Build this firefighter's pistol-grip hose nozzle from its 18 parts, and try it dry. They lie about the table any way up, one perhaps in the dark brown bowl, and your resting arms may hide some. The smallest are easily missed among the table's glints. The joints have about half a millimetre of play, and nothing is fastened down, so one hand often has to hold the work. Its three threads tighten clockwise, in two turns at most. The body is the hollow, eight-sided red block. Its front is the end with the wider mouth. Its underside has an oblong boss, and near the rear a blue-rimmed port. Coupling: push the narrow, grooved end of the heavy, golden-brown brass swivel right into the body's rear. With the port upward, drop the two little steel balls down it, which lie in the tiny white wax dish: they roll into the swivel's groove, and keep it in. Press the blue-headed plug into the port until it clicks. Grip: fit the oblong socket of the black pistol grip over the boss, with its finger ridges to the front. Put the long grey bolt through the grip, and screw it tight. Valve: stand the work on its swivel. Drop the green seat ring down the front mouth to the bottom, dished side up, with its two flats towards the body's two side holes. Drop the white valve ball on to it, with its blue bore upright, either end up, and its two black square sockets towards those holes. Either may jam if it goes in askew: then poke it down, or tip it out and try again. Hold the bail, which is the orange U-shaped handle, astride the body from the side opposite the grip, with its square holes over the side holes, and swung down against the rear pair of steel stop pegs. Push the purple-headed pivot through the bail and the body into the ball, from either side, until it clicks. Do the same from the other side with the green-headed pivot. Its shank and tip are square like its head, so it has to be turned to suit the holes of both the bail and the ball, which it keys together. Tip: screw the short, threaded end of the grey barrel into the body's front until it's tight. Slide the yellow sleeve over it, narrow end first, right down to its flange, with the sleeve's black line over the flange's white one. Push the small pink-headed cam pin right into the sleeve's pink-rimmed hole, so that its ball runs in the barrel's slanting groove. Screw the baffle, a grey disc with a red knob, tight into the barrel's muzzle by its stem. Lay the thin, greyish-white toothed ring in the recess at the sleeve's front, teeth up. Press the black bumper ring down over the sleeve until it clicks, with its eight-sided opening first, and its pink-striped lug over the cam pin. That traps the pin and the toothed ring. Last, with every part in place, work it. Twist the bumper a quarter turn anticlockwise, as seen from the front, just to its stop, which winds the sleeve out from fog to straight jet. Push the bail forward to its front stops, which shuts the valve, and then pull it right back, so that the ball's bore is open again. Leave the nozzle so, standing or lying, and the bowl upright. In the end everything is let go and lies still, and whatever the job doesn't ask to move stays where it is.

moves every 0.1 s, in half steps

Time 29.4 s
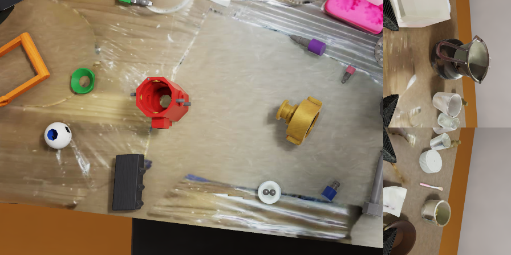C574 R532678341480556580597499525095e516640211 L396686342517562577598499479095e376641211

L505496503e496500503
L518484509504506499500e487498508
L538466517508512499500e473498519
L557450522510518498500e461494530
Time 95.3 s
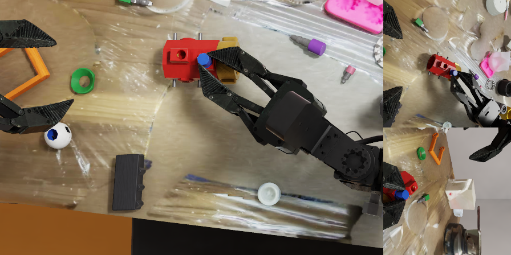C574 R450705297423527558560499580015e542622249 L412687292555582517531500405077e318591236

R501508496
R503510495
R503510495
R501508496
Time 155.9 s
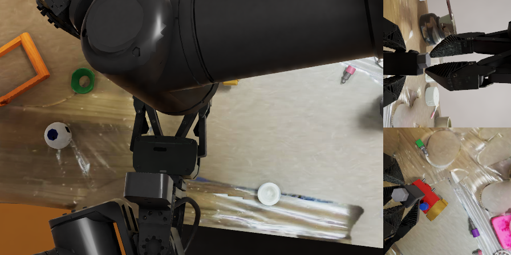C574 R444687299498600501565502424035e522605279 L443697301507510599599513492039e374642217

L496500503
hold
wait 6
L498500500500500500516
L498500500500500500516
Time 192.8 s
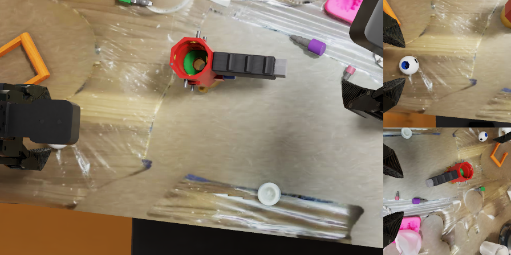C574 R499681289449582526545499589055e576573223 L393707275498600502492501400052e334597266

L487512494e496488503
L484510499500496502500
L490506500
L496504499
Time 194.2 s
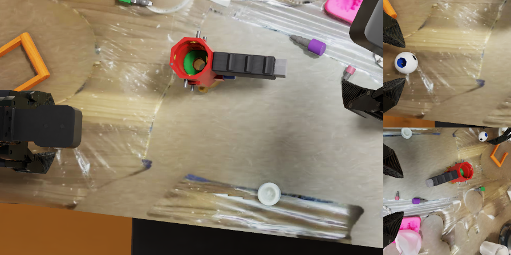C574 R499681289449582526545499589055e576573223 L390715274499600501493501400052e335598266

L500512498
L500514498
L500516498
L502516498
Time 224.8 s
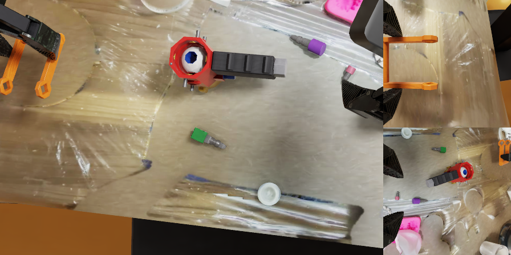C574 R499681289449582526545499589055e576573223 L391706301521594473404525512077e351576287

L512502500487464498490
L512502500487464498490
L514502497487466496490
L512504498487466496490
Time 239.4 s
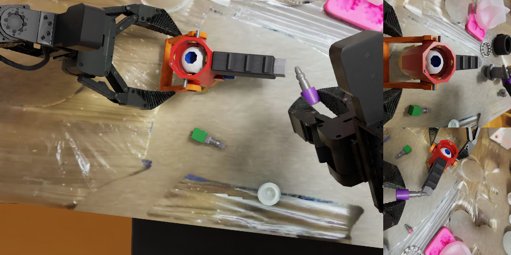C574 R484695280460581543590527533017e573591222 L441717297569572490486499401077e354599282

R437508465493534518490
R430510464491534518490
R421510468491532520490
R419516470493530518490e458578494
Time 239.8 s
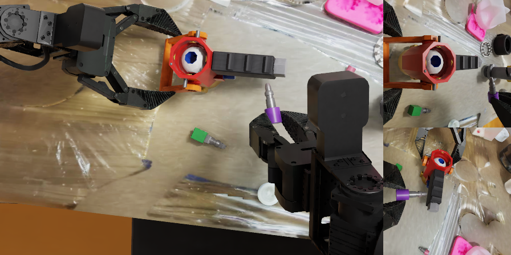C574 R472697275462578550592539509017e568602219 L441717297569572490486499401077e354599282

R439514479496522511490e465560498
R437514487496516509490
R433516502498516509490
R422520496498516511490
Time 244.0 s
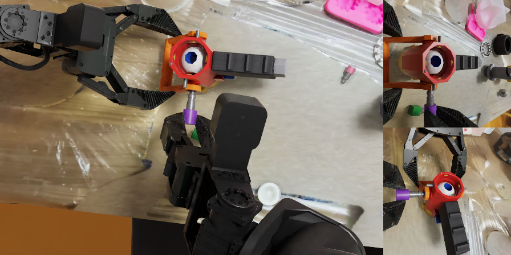C574 R444706278467577555587547486017e543629219 L441717297569572490486499401077e354599282

R503502514
R503502516
R503502514
R503500518
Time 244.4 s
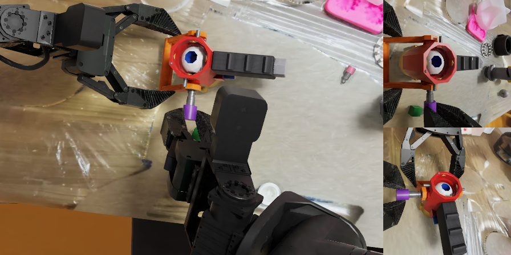C574 R444706279467577555587548486017e543629219 L441717297569572490486500401077e354599282

R500500500
R500500500
R499502494
R499502496
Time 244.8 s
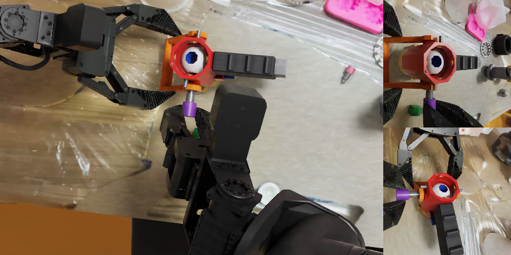C574 R444706280467576556587548486017e543629220 L441717297569572490486499401077e354599282

R499502496
R499502496
R499502496
R499502496
R501504496498496500490
R503506495498494500490
R506504501 L500500498
R507502507
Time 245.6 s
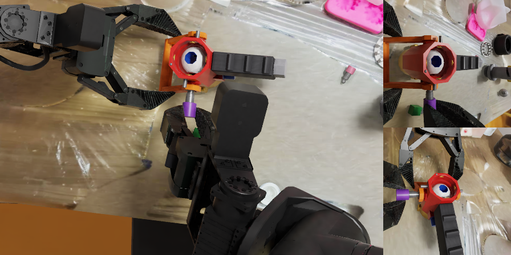C574 R444706280465576554587548488017e544628220 L441717297569572490486499401077e354599281

R506502511 L499500496
R507502517 L501500494
R507502517 L501500492
R508500519 L501500492
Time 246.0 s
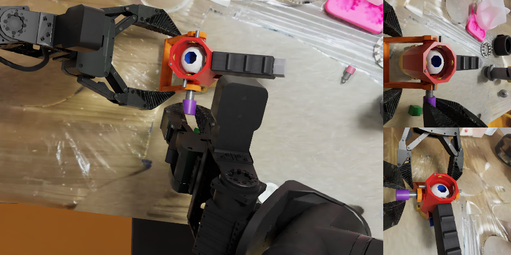C574 R444706281465577553587548488018e544628221 L441717297569572490486500401077e354599281

R511498524 L500500490
R500500500500500500490 L500500500
R500500500 L500500500500500500490
hold
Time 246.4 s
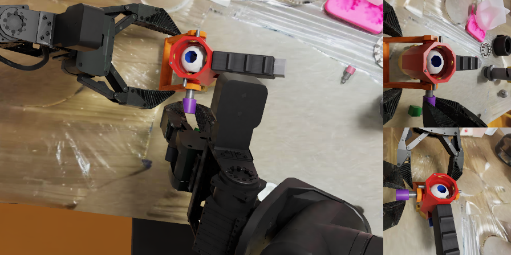C574 R444706281465577553587548488018e544628222 L441717297569572490486500401077e354599281

hold
hold
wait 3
R504500499498498500490
R506500499496496501490
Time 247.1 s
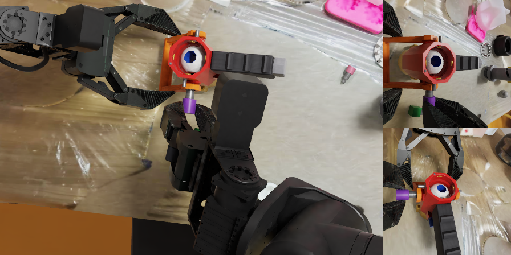C574 R444706281464577552587548488018e545628222 L441717297569572491486500401077e354599281

R507500505 L500500498
R506500511 L499500496
R507500515 L499502496
R508498519 L499502494
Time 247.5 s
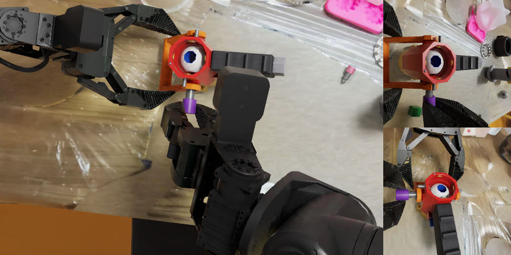C574 R444706281463578550587548489018e545627223 L441717297569572491487500401077e354599281

R510498523 L499502492
R511496526 L498502490
R511494528 L500502488
R512494530 L499502486
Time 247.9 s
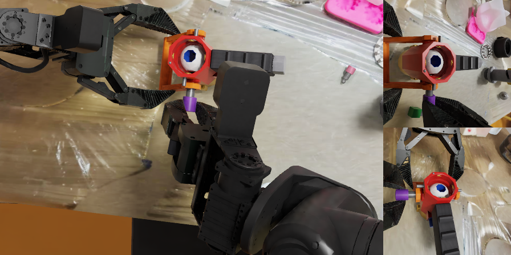C574 R444706282463579549587548489018e546627224 L441717297569572492487501401077e353599281

R512494534 L499502484
R510494531 L497504486
R508494523 L497504486
R510494523 L499502486
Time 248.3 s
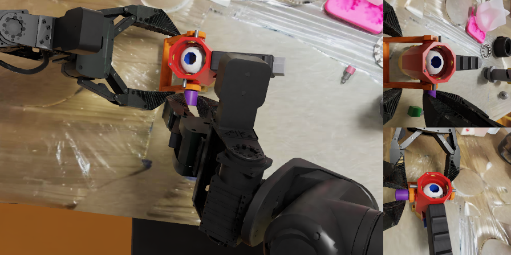C574 R444706284463579549587548489018e546627225 L441717297569572492488501401077e353599281

R509496517 L498502490
R506498511 L499502494
R505500505 L500500498
R504500501 L500500500
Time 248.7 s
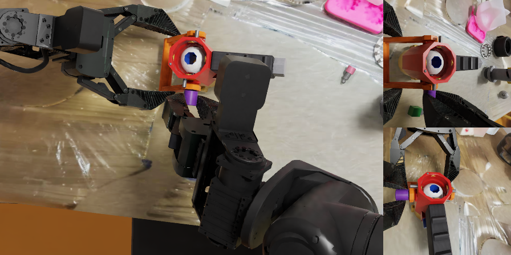C574 R444706284463578550587548489018e545627224 L441717297569572491487501401077e353599281

R504500501
R505500503
R505500503
R505500503
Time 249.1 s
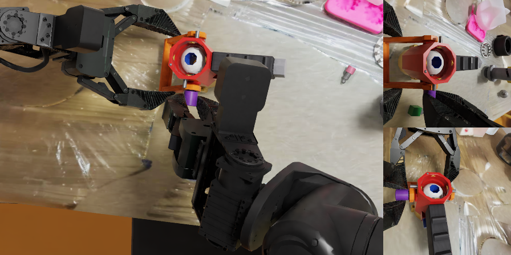C574 R444706284463578551587548489018e545627224 L441717297569572491486500401077e354599281

R505500503
R505500503
R505500503
R505500503
R505500503500502498514
R505500503500502498509
R502500502500500500507
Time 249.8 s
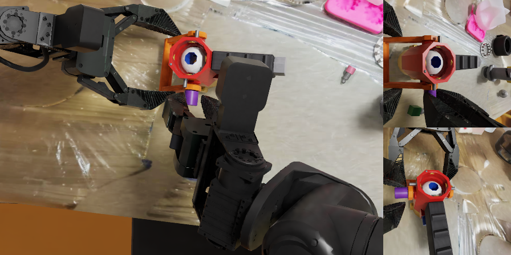C574 R445706284465578551587547488025e545627224 L441717297569572490486500401077e354599281

hold
hold
R496498499
R496498499
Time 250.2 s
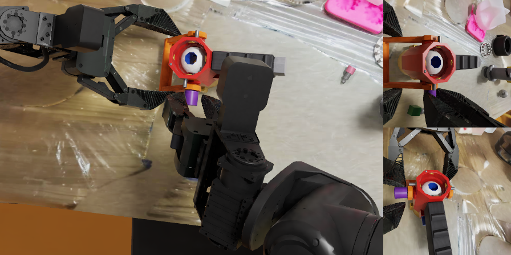C574 R445706284464578551587548488025e546627224 L441717297569572490486500401077e354599281

hold
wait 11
R510480488
R520460474
R541450468500498498500
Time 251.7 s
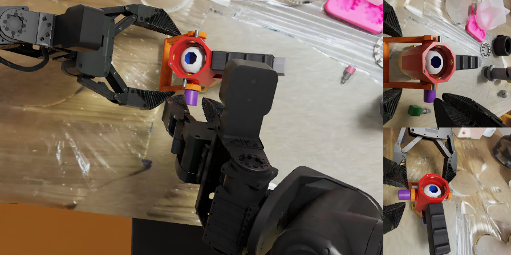C574 R448700282463578551587548489025e550624223 L441717297569572491486500401077e354599281

R555450465499494496500
R568464473502480491500
R571476477504470487500
R561488489505468483500
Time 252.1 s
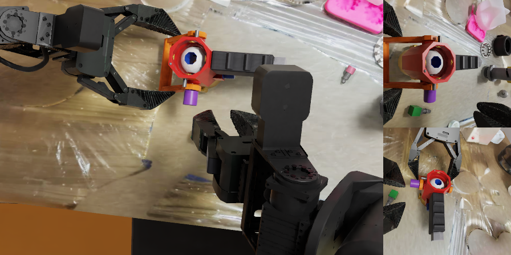C574 R459694276460579546590543504025e562611223 L441717297569572491486500401077e354599281

R541494492505466485500
R524500496505466485500
R520504498507466484500
R510504498508466486500
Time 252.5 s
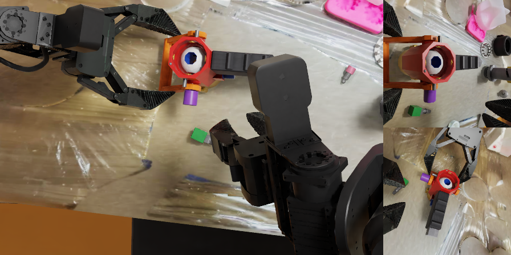C574 R463694274458582539590533528025e566604227 L441717297569572491486500401077e354599281

R512506498505466485500
R506506499506466487505
R503508504508466486505
R500512500507466484500
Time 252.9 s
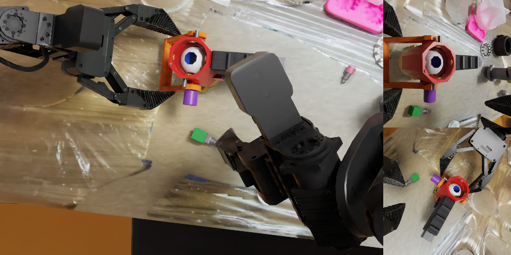C574 R465696273458585531583523551029e566603232 L441717297569572491486500401077e354599281

R494512501506466487500
R490514502506466489500
R491516504508466486500
R486518499506466487500
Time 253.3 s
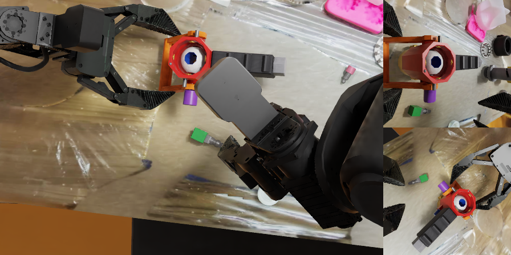C574 R464699272459588524570513570030e562605239 L441717297569572491486500401077e354599281

R480520500506466487500e469516553
R467530500508464486500e456524559
R458536502508464486500
R468522502503478493500
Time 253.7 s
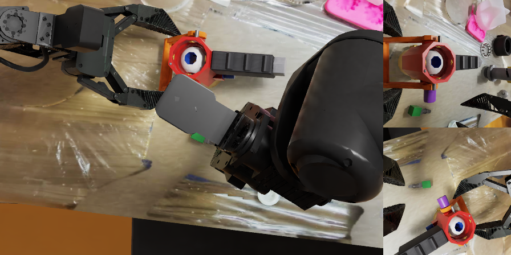C574 R458705271463591518552505585030e555610248 L441717297569572491486500401077e354599281

R470518502502490498500
R474522503504492497500
R469522498502492498500
R475518497500494498500
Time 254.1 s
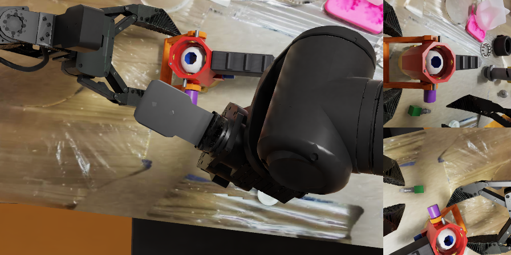C574 R453708271463591517548503588030e549614252 L441717297569572491486500401077e354599281

R480514500500496498500
R486514501502496498500
R488512500
R488512500502496498500
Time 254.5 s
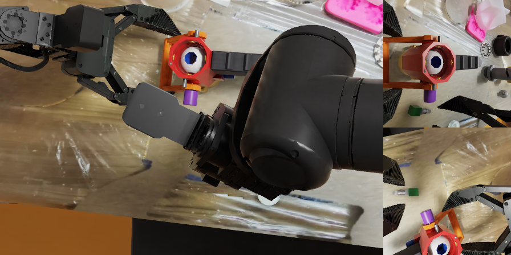C574 R450710271464592516546502589030e546616254 L441717297569572491486500401077e354599281

R487512498
R487510498500496498500
R494508499
R498504500
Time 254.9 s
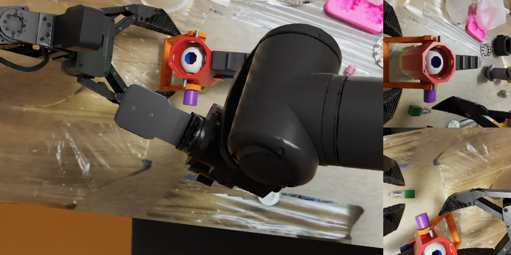C574 R448711271464592515544502590030e543617255 L441717297569572491486500401077e354599281

hold
hold
R494518503501500496500
R491530504501500492500
R488526500499500494500
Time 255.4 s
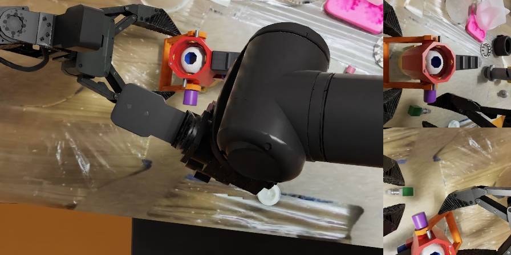C574 R447715273467593516544500590030e540618256 L441717297569572491486500401077e354599281

R489520498
R493520497498500498500
R494520499
R493512497
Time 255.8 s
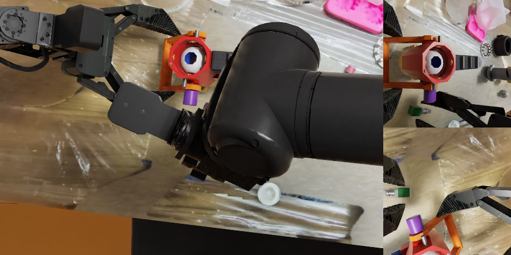C574 R446718273468594515544501590030e538620257 L441717297569572491486500401077e354599281

R495512497
R494514499
R494518499
R494516499
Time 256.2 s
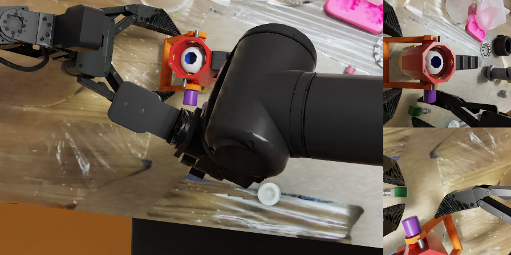C574 R445720274468594515544501590030e536621257 L441717297569572491486500401077e354599281

R497510496500500498469
R499504496500500498469
R497502494500500500478
R499502496500500500484
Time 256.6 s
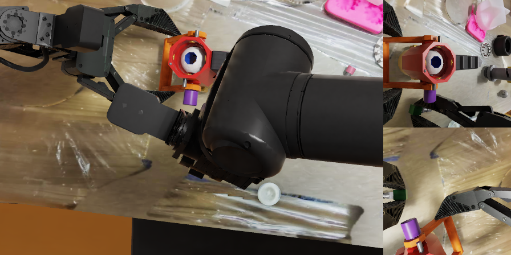C574 R445721273469594515544500590016e536621257 L441717297569572491486500401077e354599281

R500502498500500500484
R500502498500500500484
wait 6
R500470500
R500442500
R497406517502502502490
R499390527502506502490
